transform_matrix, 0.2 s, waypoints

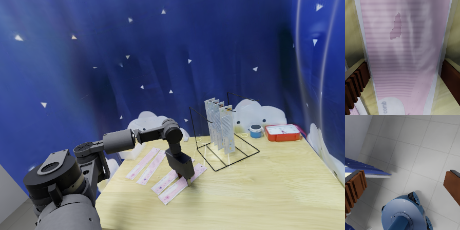R 314 -486 417, 56 1 -83, -44 -85 -30, 68. L 416 543 12, 0 0 -100, 4 -100 0, 59. Base. Head 56 32. Camera 161 33 596, 44 80 -40, 79 -56 -24
right matrix: 0.703 -0.437 0.560 0.314 -0.531 -0.847 0.005 -0.486 0.473 -0.301 -0.828 0.417; gripper: 0.068
left matrix: 0.999 0.036 -0.003 0.416 0.036 -0.999 0.000 0.543 -0.003 0.000 -1.000 0.012; gripper: 0.059
base: 0.000 0.000 0.000
head: 0.977 0.559

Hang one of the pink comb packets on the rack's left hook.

right matrix: 0.704 -0.438 0.559 0.314 -0.532 -0.847 0.005 -0.486 0.471 -0.301 -0.829 0.417
left matrix: 0.999 0.049 0.004 0.417 0.049 -0.999 0.021 0.540 0.006 -0.021 -1.000 0.022; gripper: 0.049
base: 0.000 0.000 0.001
